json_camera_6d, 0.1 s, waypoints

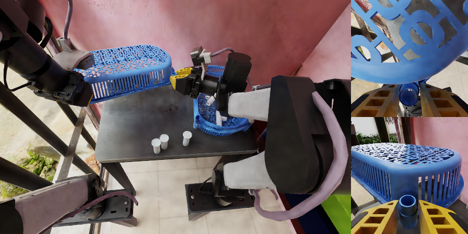R -1 -126 500, -93 -28 22, 36 -65 67, 22. L -241 -43 397, 1 36 93, 97 22 -10, 22. Camera 494, 5 -60 -80
{"right": {"position": [-0.001, -0.126, 0.500], "rotation": [0.044, -0.705, -0.708, 0.358, -0.650, 0.670], "gripper": 0.022}, "left": {"position": [-0.241, -0.043, 0.397], "rotation": [0.238, -0.908, 0.345, 0.971, 0.218, -0.095], "gripper": 0.022}}

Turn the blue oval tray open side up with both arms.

{"right": {"position": [0.002, -0.128, 0.505], "rotation": [0.058, -0.784, -0.618, 0.355, -0.562, 0.747], "gripper": 0.000}, "left": {"position": [-0.241, -0.059, 0.393], "rotation": [0.236, -0.901, 0.363, 0.972, 0.212, -0.105], "gripper": 0.017}}
